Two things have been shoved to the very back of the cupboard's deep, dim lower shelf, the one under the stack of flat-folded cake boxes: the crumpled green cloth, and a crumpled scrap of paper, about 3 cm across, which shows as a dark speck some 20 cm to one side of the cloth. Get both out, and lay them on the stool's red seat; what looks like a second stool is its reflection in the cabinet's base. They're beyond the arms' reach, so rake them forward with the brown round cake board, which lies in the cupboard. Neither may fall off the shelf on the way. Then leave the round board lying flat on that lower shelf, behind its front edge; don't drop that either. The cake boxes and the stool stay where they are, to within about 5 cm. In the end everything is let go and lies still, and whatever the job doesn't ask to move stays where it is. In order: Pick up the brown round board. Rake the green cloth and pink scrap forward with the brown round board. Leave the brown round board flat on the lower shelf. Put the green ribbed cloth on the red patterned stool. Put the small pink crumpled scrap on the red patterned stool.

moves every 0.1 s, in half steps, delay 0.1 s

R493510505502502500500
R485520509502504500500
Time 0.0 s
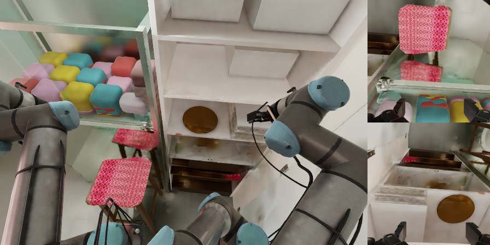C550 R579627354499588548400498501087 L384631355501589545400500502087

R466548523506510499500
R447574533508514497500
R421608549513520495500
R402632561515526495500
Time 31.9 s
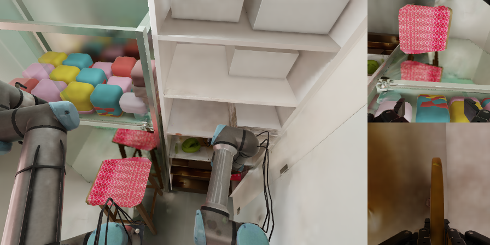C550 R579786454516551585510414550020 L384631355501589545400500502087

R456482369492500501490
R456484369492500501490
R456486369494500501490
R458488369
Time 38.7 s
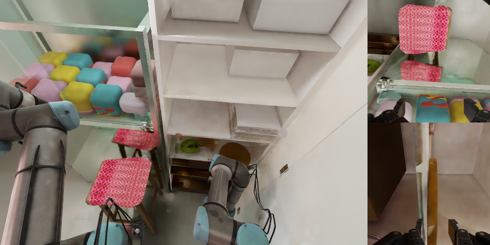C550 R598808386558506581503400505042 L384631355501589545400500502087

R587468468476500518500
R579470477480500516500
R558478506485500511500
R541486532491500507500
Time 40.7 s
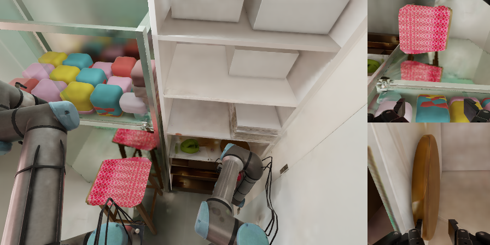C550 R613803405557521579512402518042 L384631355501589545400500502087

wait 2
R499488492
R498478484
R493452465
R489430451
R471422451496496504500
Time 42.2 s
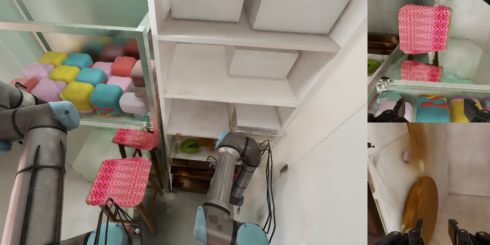C550 R583785403538543582515410541042 L384631355501589545400500502087

R275488539456464516511
R277500543458466514523
R276510547460468514523
R288516548465470513523
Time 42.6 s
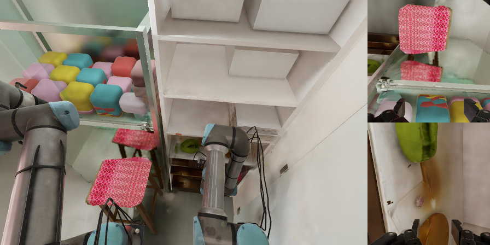C550 R556784408523560577513420559053 L384631355501589545400500502087

R298520549469472511521
R325518543473476509517
R350516538477480508515
R385514529481486506509
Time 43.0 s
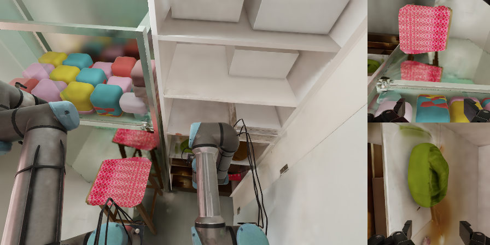C550 R533787414511570570509429570074 L384631355501589545400500502087

R416510520487490505508
R447506513492494503500
R467504507496496502500
R484502502
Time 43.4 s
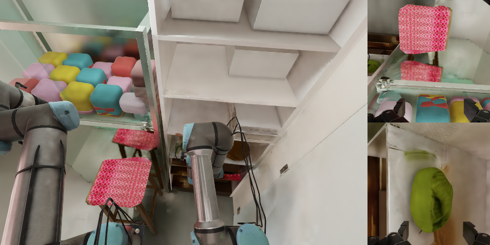C550 R524788416507574567508433573082 L384631355501589545400500502087

R492502501
R496502500
hold
hold
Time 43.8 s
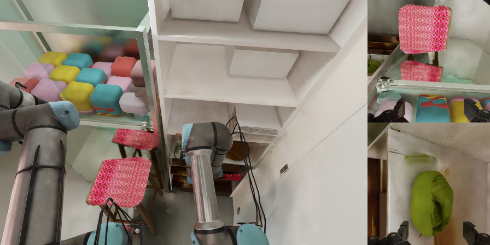C550 R522788417507574567507433574082 L384631355501589545400500502087

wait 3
R497512508
R494520516
R486546537
R481568554
R480578562
R484582567
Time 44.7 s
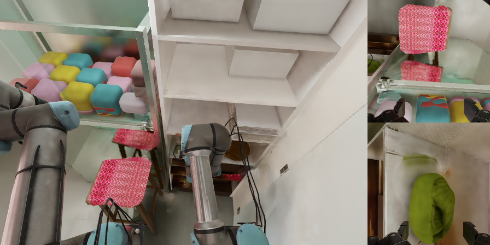C550 R521793422507574567507433574082 L384631355501589545400500502087

R488572557
R495560548
R498548538
R501538530
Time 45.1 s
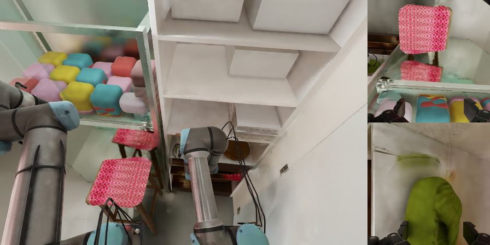C550 R519801429507574567507433574082 L384631355501589545400500502087

R502526520
R503518512
R503512506
R502508502
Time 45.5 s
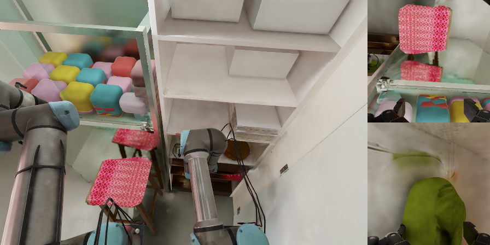C550 R519804431507574567507433574082 L384631355501589545400500502087

R502504500
hold
hold
hold
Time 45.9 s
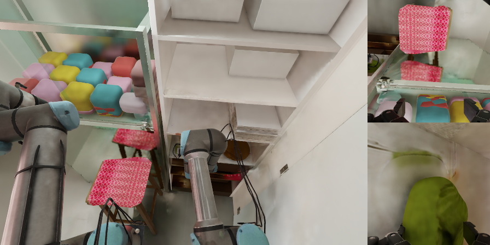C550 R519805431507574567507433574082 L384631355501589545400500502087

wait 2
R500500500500500500460
R500500500500500500460
R500502502500500500460
hold
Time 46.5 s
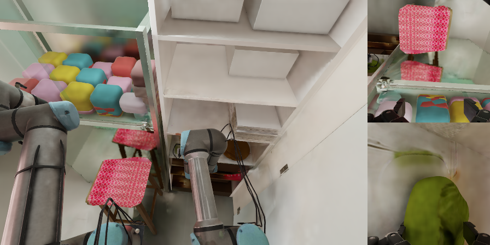C550 R519805431507574567507433574069 L384631355501589545400500502087

R500506502500500500460
R500510500498500500460
R500510498498500500460
R500510498498500500460
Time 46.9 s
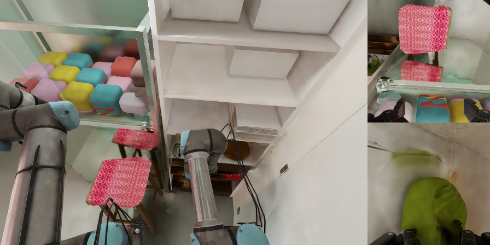C550 R519805432507574567507433573050 L384631355501589545400500502087

R500510496498500500460
R500510496498500500460
R500508496498500500460
R500508496498500500460
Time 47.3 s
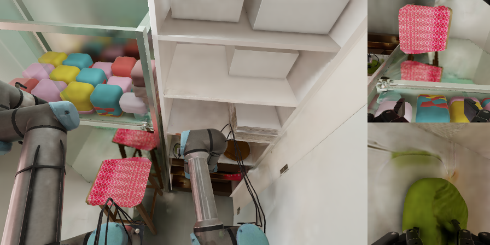C550 R519805432507574567507433574047 L384631355501589545400500502087

R500508496
R500508496
R500508496
R500508496
R500494496
R501478494
R501436492
R501398492498500500460
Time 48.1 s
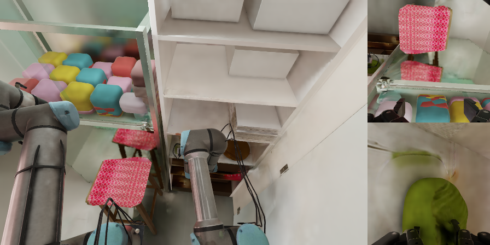C550 R519804431507575566507433574043 L384631355501589545400500502087

R498374496500500500460
R498364496500500500463
R498384496500500500478
R498406496500500500493
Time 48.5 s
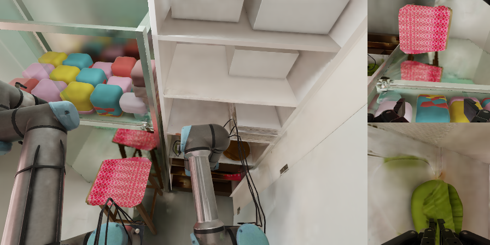C550 R519789430507575566507434574003 L384631355501589545400500502087

R498438498
R500462500
R500480500
R500488502
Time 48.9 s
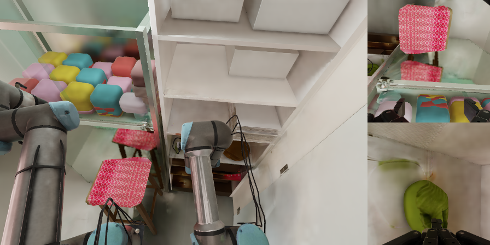C550 R519782430507575566507434574000 L384631355501589545400500502087

R500494502
R500496502
hold
hold
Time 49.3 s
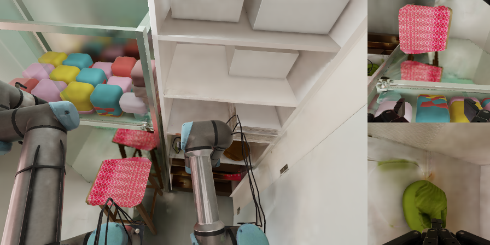C550 R519781430507575566507434574000 L384631355501589545400500502087

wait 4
R501508510
R504516520502500500500
R510538547506500501500
R516560568508500501500
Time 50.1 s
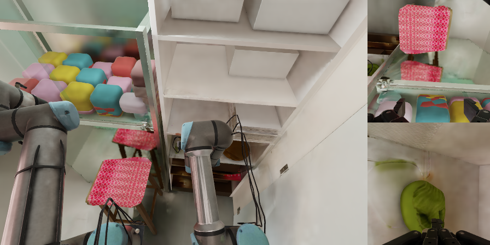C550 R520782432507574567507433574000 L384631355501589545400500502087

R518570580510500499500
R518574586512500499500
R515564572510500499500
R513552557508500499500
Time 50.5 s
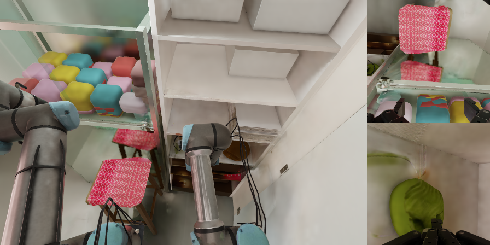C550 R522790442507571570507430571000 L384631355501589545400500502087

R508536537
R506524521
R503516510
R502510504
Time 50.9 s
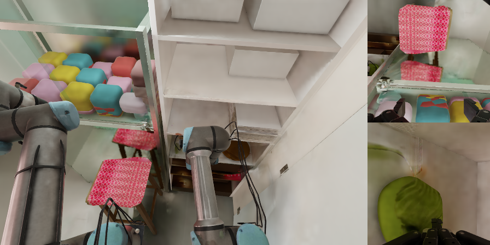C550 R523793446507569572507428569000 L384631355501589545400500502087

R502508500
R502506498
R500506498
R500504498
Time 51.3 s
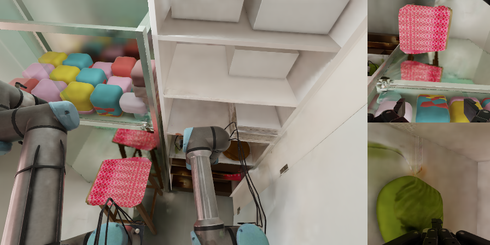C550 R523794446507569572507428569000 L384631355501589545400500502087

hold
hold
hold
R500500500
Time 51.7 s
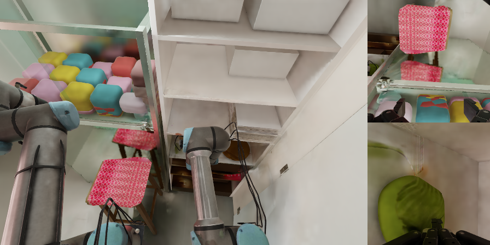C550 R523794446507569572507428569000 L384631355501589545400500502087

R500502500
R500504500
R500506500
R500508500
R500508500
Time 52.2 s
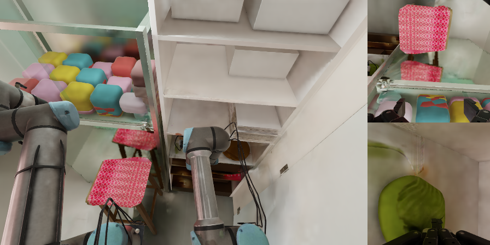C550 R523795446507569572507428569000 L384631355501589545400500502087

R500508500
R500508500
R500506502
R500506502
